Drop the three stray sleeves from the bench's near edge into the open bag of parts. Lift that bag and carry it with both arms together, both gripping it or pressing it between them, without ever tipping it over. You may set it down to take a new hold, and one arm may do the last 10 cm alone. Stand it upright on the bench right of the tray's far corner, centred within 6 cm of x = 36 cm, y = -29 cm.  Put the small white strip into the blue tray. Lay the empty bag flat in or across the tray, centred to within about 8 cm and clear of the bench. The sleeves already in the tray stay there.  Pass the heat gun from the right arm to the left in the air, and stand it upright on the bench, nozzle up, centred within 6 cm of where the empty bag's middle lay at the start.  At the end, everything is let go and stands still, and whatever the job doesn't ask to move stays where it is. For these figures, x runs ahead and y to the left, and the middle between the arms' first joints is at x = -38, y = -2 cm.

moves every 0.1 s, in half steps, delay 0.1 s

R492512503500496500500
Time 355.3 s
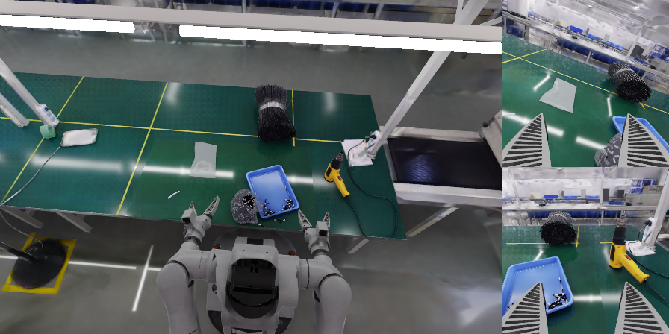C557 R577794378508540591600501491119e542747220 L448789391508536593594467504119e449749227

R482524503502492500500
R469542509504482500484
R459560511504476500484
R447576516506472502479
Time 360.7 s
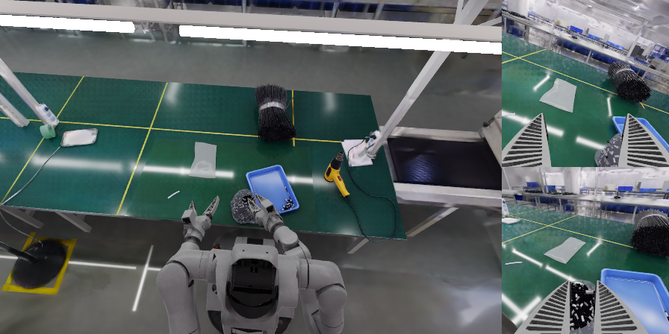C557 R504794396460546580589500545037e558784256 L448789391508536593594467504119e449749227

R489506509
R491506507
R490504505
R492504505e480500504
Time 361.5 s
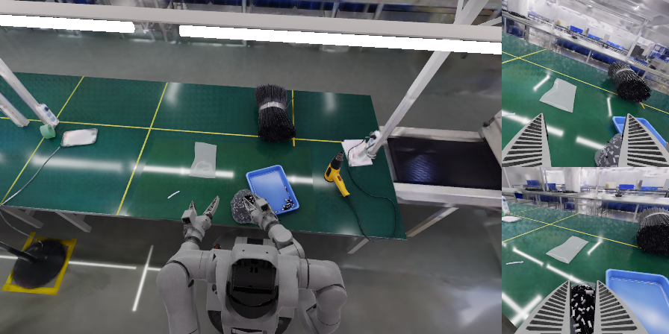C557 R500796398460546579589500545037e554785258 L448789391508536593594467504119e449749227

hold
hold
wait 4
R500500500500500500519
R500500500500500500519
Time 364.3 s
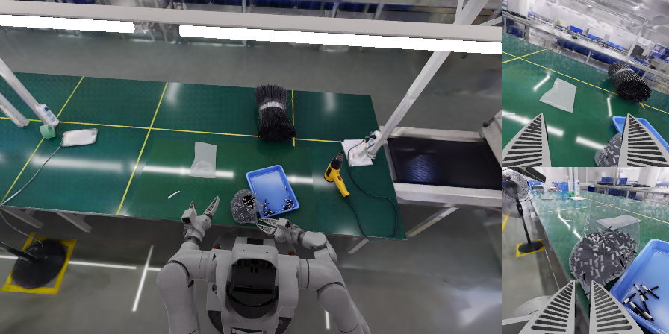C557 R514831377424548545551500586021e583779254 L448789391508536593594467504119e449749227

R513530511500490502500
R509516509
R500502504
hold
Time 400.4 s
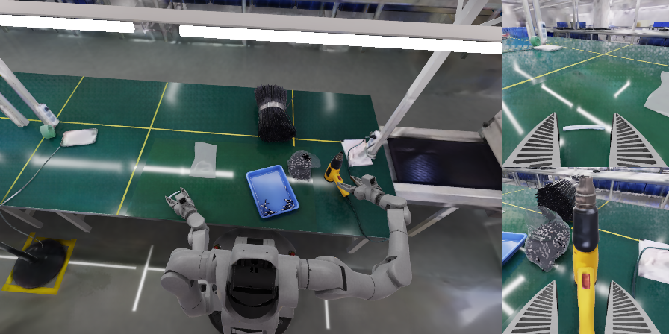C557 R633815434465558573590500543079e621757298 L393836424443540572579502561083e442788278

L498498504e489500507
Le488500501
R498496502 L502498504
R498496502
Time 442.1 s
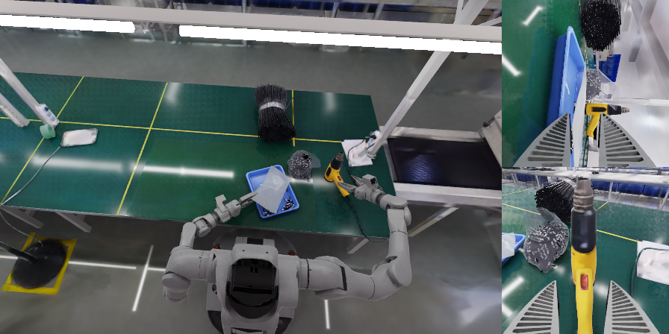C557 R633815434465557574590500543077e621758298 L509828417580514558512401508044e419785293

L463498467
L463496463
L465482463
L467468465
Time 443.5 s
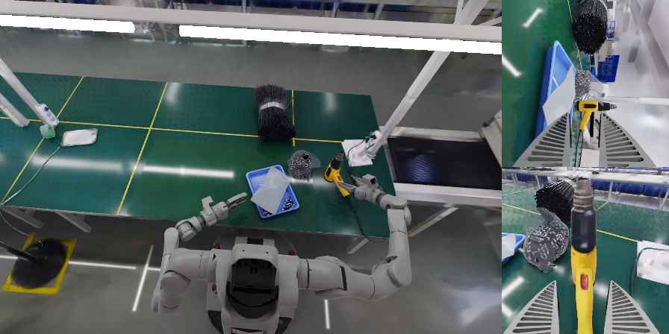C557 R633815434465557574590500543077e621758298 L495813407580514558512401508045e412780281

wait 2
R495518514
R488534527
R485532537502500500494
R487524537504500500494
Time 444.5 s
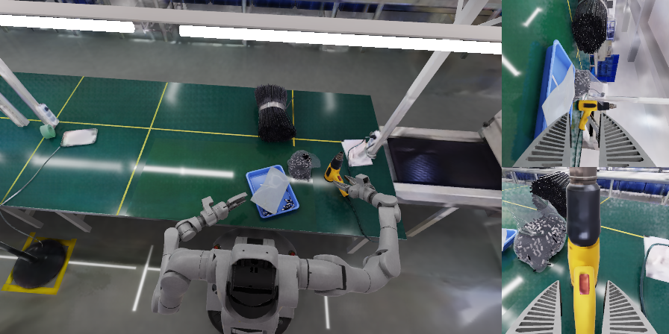C557 R630825441465558574590500543067e616763306 L495813407580514558512401508045e412780281

R497504510
R497504508502498500492
R495508508500498500492
R495506508
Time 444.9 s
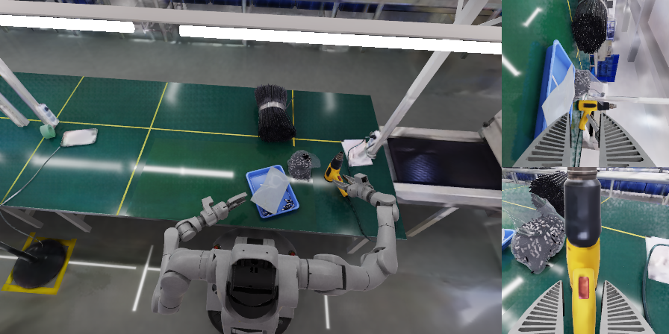C557 R629827443464557574590500543059e614764309 L495813407580514558512401508045e412780281

R497504508
R497510508
R495508508
R496502506502500500460
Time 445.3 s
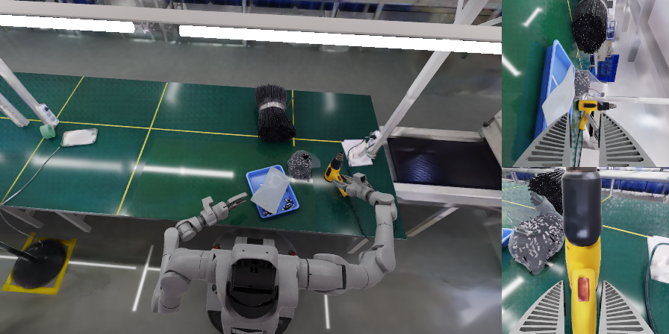C557 R628828445464557574590501543057e613764311 L495813407580514558512401508045e412780281

R498500502502500498460
R500500500500500498475
R500500498500500500475
R502500498500500500475
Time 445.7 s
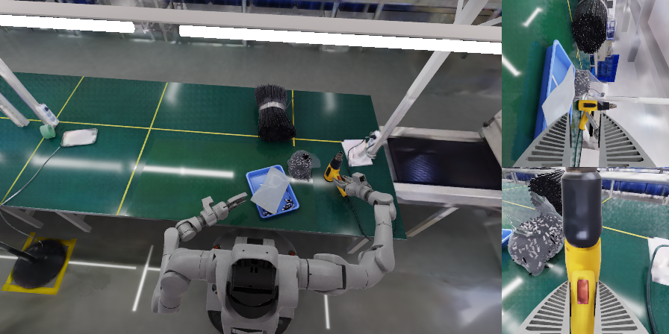C557 R627828446464557574590500543038e613764311 L495813407580514558512401508045e412780281

hold
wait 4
R503480492 L504492506509502507506
R505462482 L509486511515502515506
R496448456500496500490 L509480517522500520509
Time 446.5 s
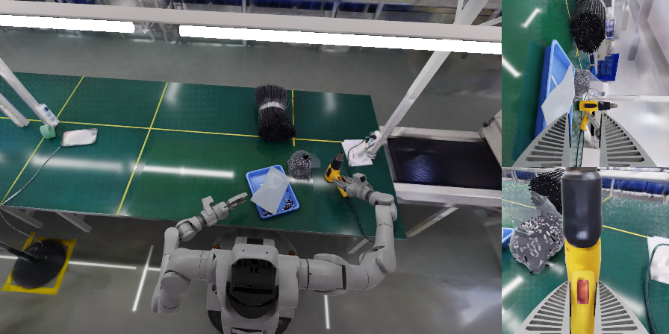C557 R628827444465558574590500543038e614763308 L496812407581515557515401505048e412780281

R488448429500492500490 L508476521524500522506
R486468427498492500490 L505480516518500519506
R483488435498494500490 L503484514513500513500
R483488443498494500490 L503490512513500513506
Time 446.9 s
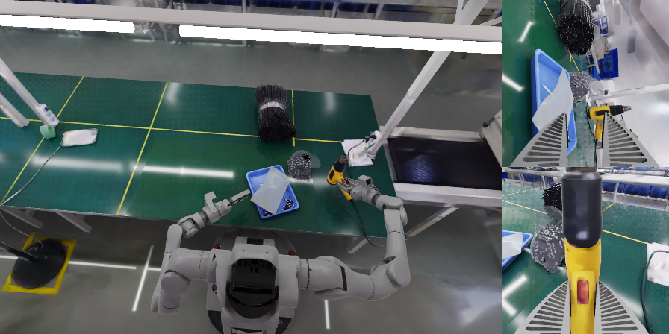C557 R627817433462557573588500547038e621758296 L498808409579517559527404492056e412780281

R482482445 L503488514513500513500
R470482452500494502490 L503486514513498513505
R460490455498494502490e498498456 L501488514513498513500
R457488459498494502490 L501488512513500513505
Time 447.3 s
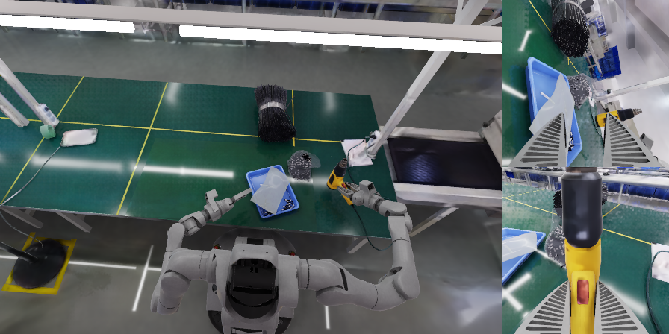C557 R624812423460557571587499550038e623754285 L500806411578519560535408484062e411780281

R457486461500494502490 L503488512515500513500
R425490470498490500490 L505480518519500517509
R396492482498484500490 L508476519524500522507
R384490501500484502490 L508472521526500524510
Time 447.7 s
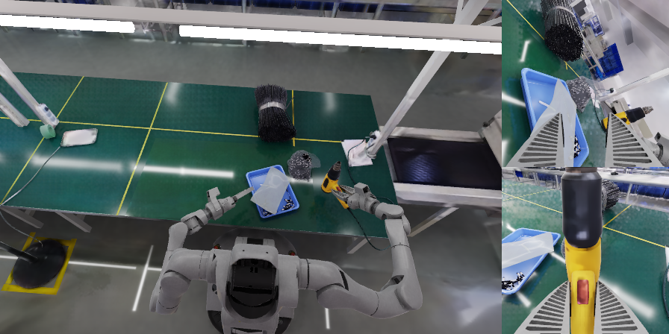C557 R612809417456558568584500555038e622754279 L501804413576521561545415474070e410779282

R385488519502488502490 L508468521526500524507
R384484527502488502490 L508470521526500524510
R384478529504488502490 L510470523526500524507
R388476531504490502490e495518537 L508468523526502522510
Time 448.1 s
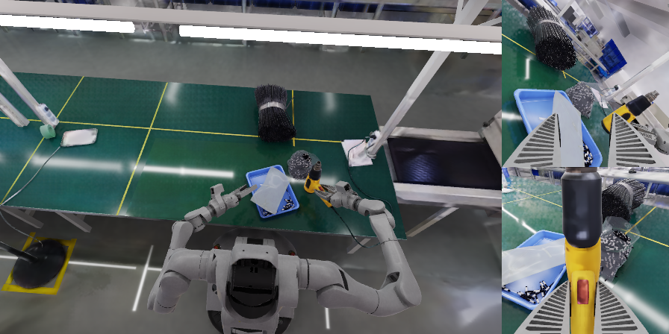C557 R590810418449559563578501562038e622754281 L503800416573523564558429460082e409779283

R386476531504488502490e491522543 L506468524526502524507
R386472535504488502490 L508468523526500524510
R391470539506490500490 L510466523528500524507
R389468537506490502490 L508466523528500524510
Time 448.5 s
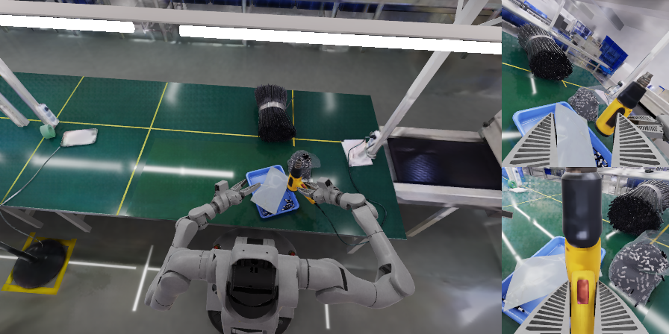C557 R567810422445559559573501568038e621758289 L506795420570524567568447449094e406778287

R385468537506488504490 L508466523526500524507
R389466539506490502490 L508466523526500524510
R391466541506490502490 L508464523528502524507
R405466536506490502490 L508464523528502522510
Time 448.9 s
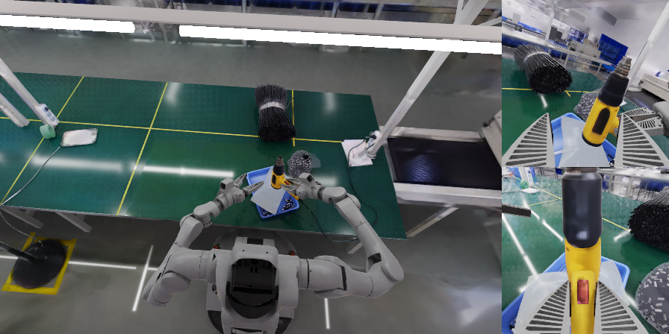C557 R545810426440559554568501573038e617763300 L508791423566524571574469441105e404777292

R420468530506492502490 L510464523528500522507
R448474524504496502490e471520536 L508466521524500522508
R465480517e478516522 L508468519522502520505
R473484510502498502490 L505476516517502515506
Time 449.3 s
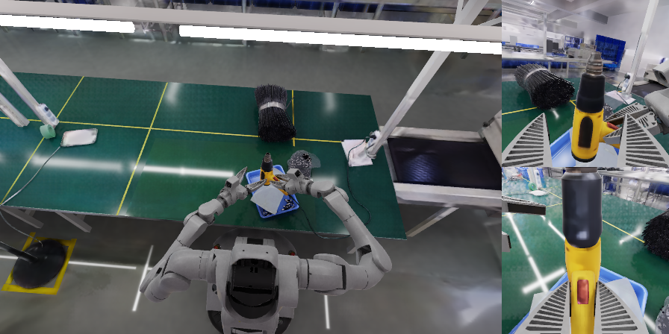C557 R532807430438558552565501576038e611767309 L510786426564522574577490437115e402775298

R477488508 L503482512515500511500
R485488509 L501482508510500505500
R493488507 L498486504
R494490504 L498488504
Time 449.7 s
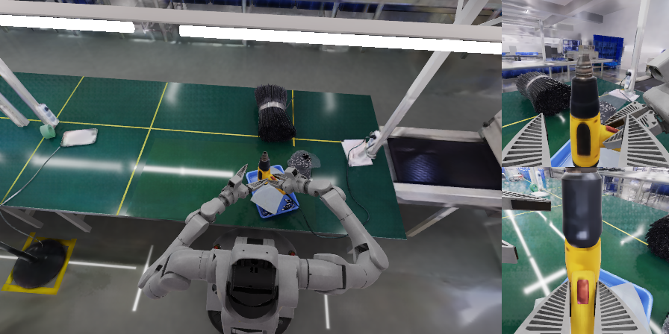C557 R529807431437558552564501577038e610768311 L511785428563522575577499436119e400774300

R494490504 L500490504
R496490504 L500490504
R496490504 L500490502
R496492504 L500494502
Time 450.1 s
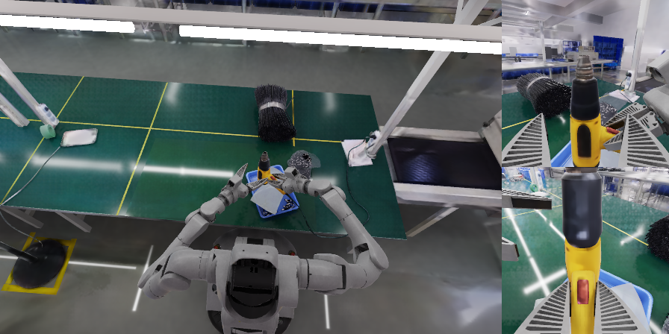C557 R529806431437558552564501577038e610768311 L511784428563521575577499436119e400774301

R496494504 L500496502
R498496502
hold
hold
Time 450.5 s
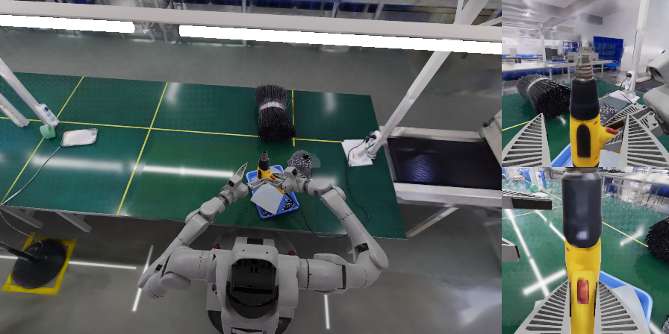C557 R529806431437558552564501577038e610768311 L511783428563521575577500436119e401774301

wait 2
L515504517500500500496
L531510534
L528510544500498500493
L521508542500496500495
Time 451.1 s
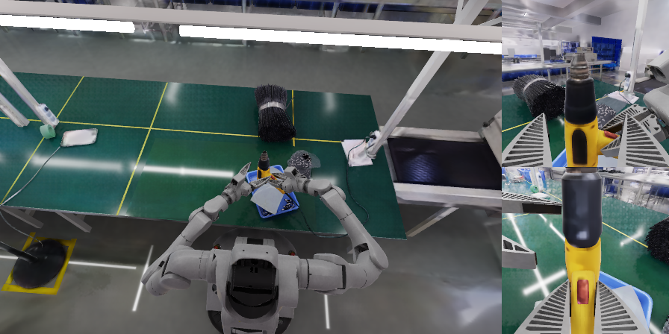C557 R528806432437558552564500577038e610768311 L516784432564520575576500435114e403775305

L517508533
L514510527498498502491
L510510523498498502491
L508510521
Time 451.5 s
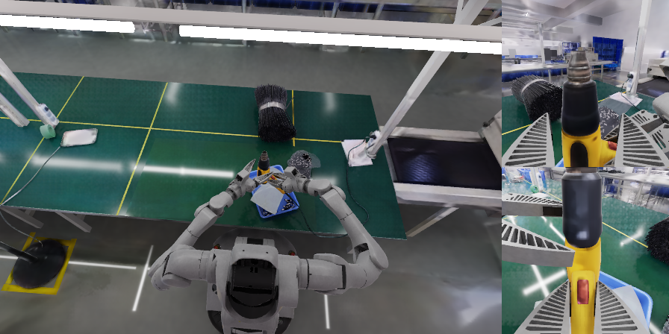C557 R528806432437558552564500577038e610768311 L520785437563520575577500436103e407777312

L505510516498500500491
L505508514498500500491
L507506511
L507506511
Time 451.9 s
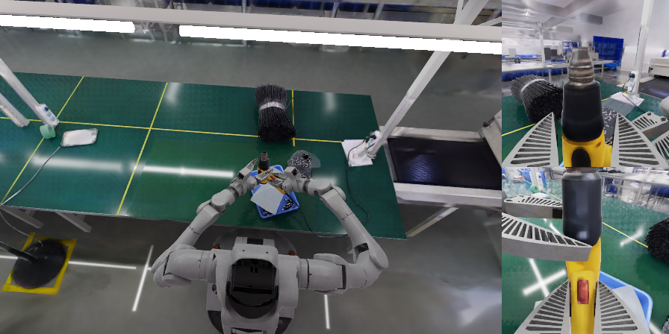C557 R528806432437558552564500577038e610768311 L521786440563520575577500436090e409778315

L505508512
L505506508
L502504504500498500460
L498504502500498500460
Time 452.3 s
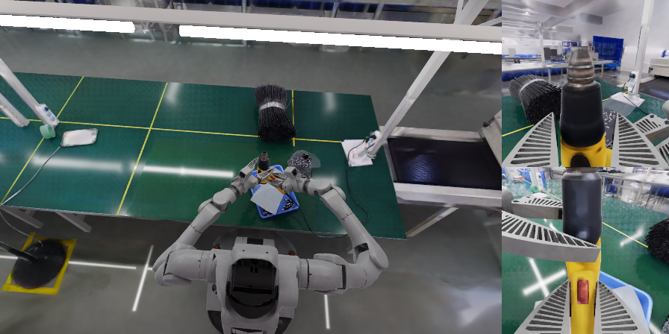C557 R528806432437558552564500577038e610768311 L522786442563520575577500436081e410778316

L502506498498500500471
L504504496498500500472
L502504496498500500472
L502504496498500500472
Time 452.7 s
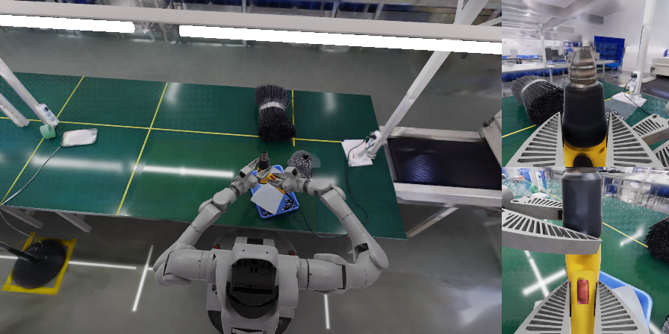C557 R529806432437558552564500577038e610768311 L522786442562520576577501437071e410778316

L502504498
L502504498
L502504498
L502504498
L502504498
L502504498
L502504498
L502504498
L502502498
L502502498
L502502498
L502502498
L502502498
R500498500500498500532 L502502498
R500498500500498500532 L502502498
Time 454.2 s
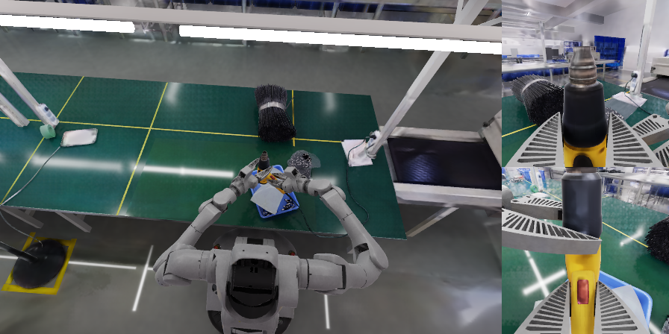C557 R528806432437558552564500577041e610768311 L522786442562521576577501437071e410778316

R500500502500500500526
R504508498498500498505 L496490504
R515498487 L496490504
R524486478 L498490502
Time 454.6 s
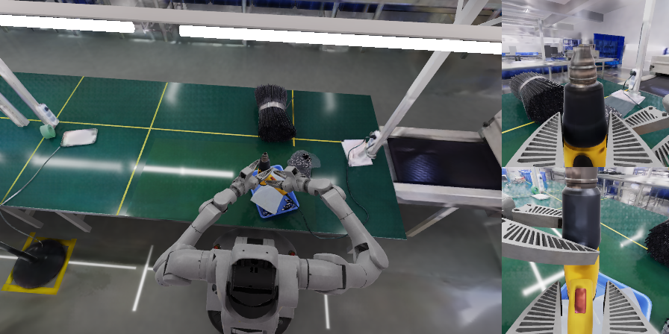C557 R529804432437557553564500577068e610767311 L523788441562522575577500436071e410778316

R533474465 L500492502
R541472455 L498494502
R548478448 L489496507
R552484446 L479500510500498500490
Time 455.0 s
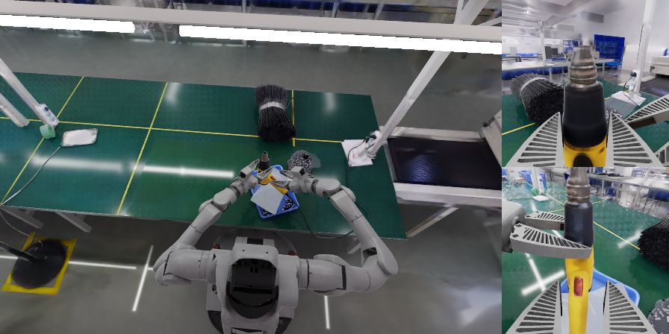C557 R537797427437557553564499577069e616763305 L522787442562521575577500436071e410778316

R544494448 L475504512
R536502453 L477508510500496500490
R533504455 L475508512
R533502457 L473508512498496500490
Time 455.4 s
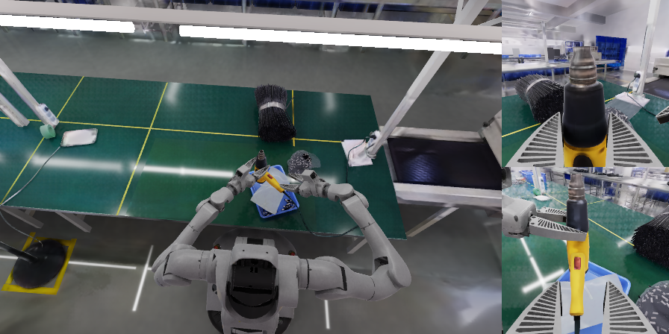C557 R547793419438557553564498577069e621757296 L518786444561521577578500438071e409778315

R531502457e500500456 L463508517498494500490
R529502460e497504458 L459510517
R533504461 L453514520498494500490
R535504461 L454510522500494500490
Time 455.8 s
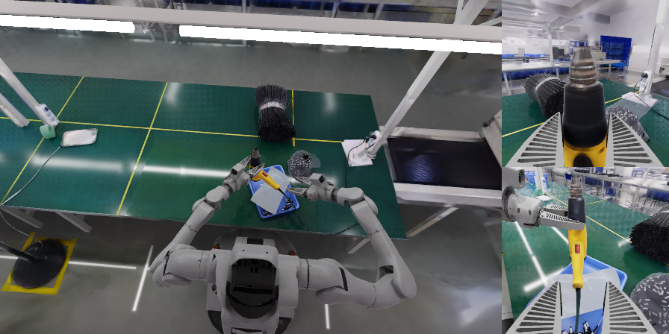C557 R555790413437557553564499577069e622756288 L510787448558521579580500441071e407777314

R537500461 L432512532500490500490
R541498459 L409512543500488500490
R530502468 L399516546498486500490
R518506476 L401518546498486500490e493498491
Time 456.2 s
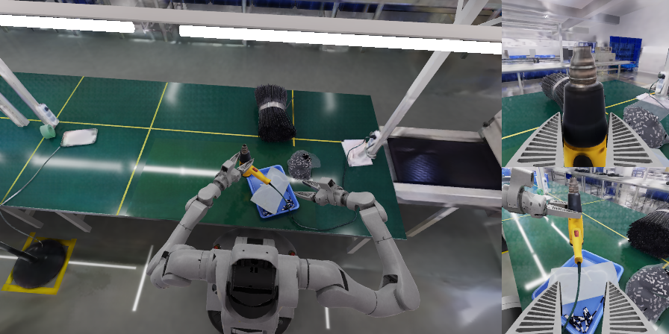C557 R563788406437557552564499577069e622755281 L495788455552520583585500447071e404775312

R509504489 L401516546498488500490e496498494
R504504496 L401514546498488500490
L402512548500486500490
L402508550500486500490
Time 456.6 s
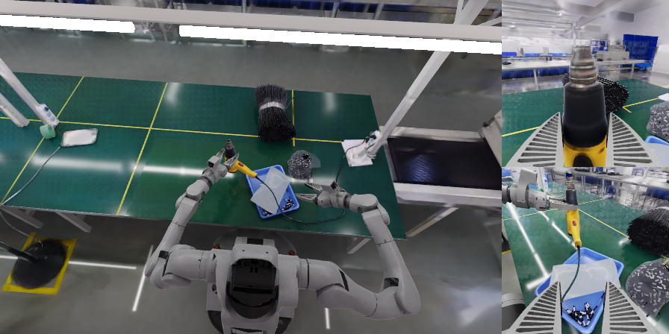C557 R564789404437558552564500577069e621755279 L474791465544521587589500455071e402774311

L400508550500486500490
L400506550500486500490
L400506550500486500490
L400506552500486500490
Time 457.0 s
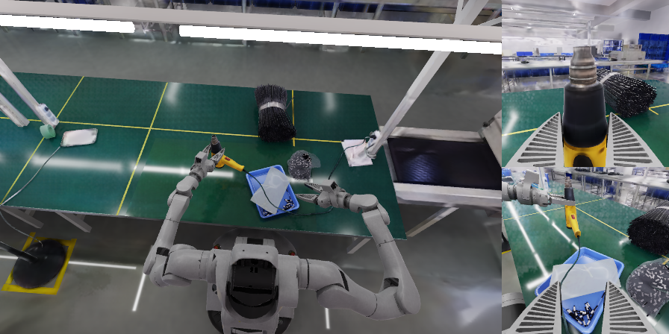C557 R564789404437558552564500577069e621755279 L454793474535521591593500464071e401772313

L406506550500486500490
L411504545502486500490
L429506536502490500490
L440510531500494502490
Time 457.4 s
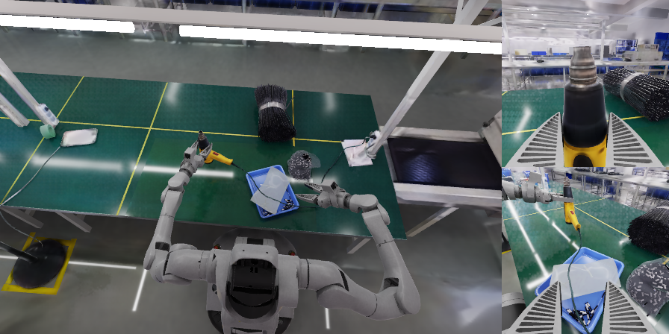C557 R564789404437558552564500577069e621756279 L436795483527521594596499473071e400771318

L450520526
L452524526e508498521
L460532523e512502521
L466536521
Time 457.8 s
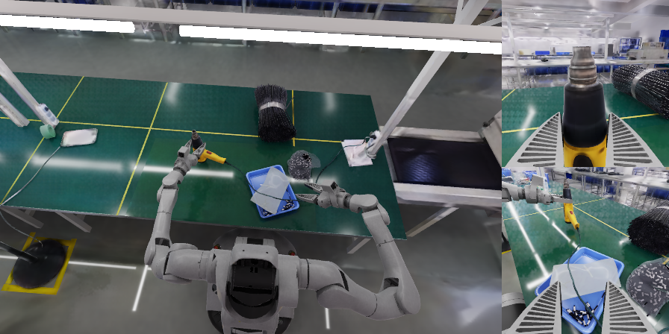C557 R564789404437558552564500577069e621756279 L427800488525522594597500474071e401770321

L471532516
L477528514
L489512511
L496502506
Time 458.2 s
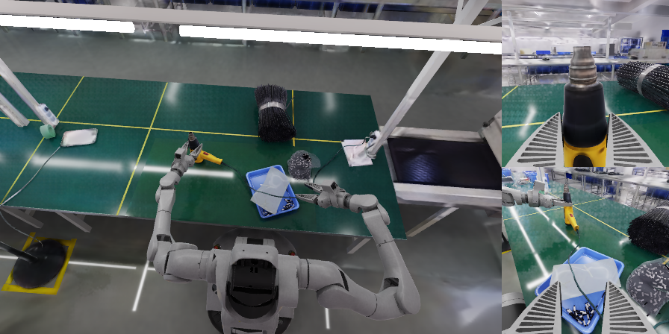C557 R564789404437558552564500577069e621756279 L421806490525522594597500474071e402770325

hold
hold
hold
L500506500
L500514500
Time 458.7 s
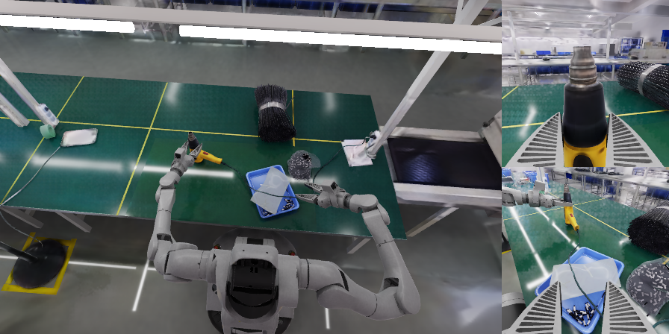C557 R564789404437558552564500577069e621756279 L421806491525521594597500475071e402769326

L500516500
L500512502
L500506502
L500504500
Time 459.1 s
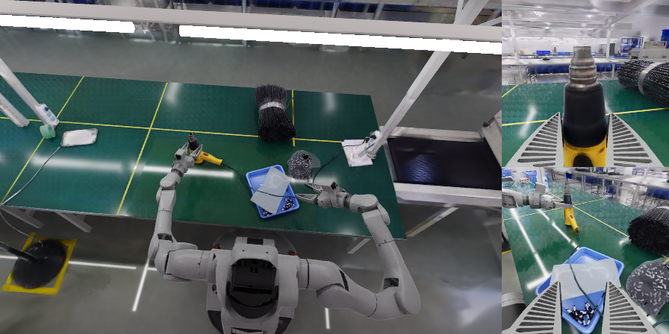C557 R564789404437558552564500577069e621756279 L421809491525521595597500474071e403770326

L500504500500500500514
L500504500500500500505
L500506500500500500523
L500512496498500500517
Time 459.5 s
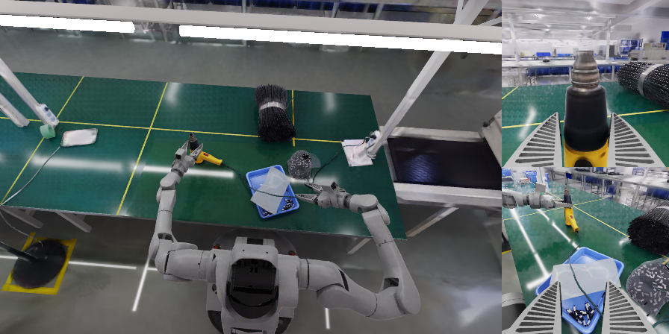C557 R564789404437558552564500577069e621756279 L421808491525520595597500474080e403770327

L502510498498500500527
L502508498498500500519
L494502476498500500513
L489496457498500500505
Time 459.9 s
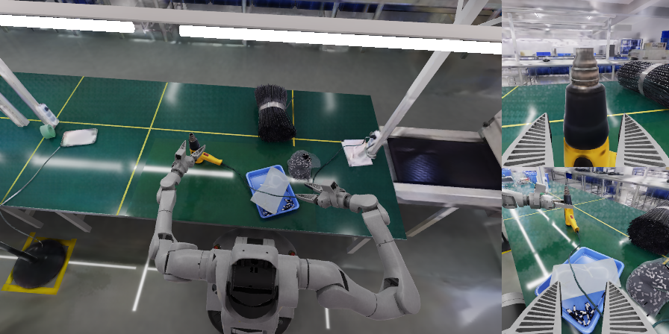C557 R564789404437558552564500577069e621756279 L421808490525520595597501474110e403770325

L481494437498498498507
L480496429498498498505
L488504451
L490488453
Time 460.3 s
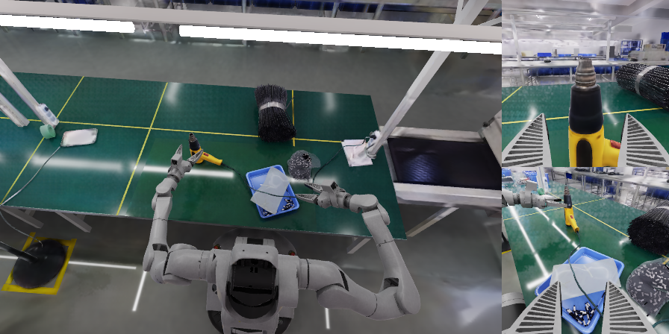C557 R564789404437558552564500577069e621756279 L418805480525520595597500475117e399771314

L484460445
L486436445
L492422452
L498452474
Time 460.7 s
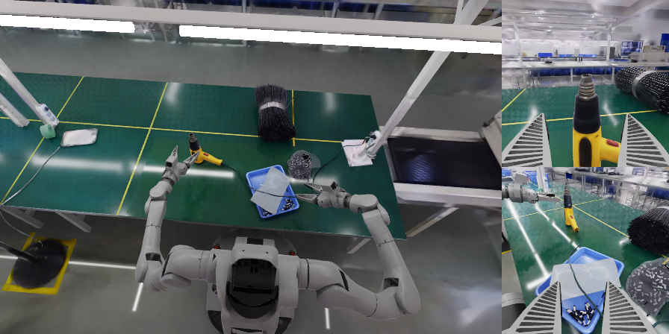C557 R564789404437558552564500577069e621756279 L415794471524520595597500475117e395769304

L503494490
L500508496
L502504498
hold
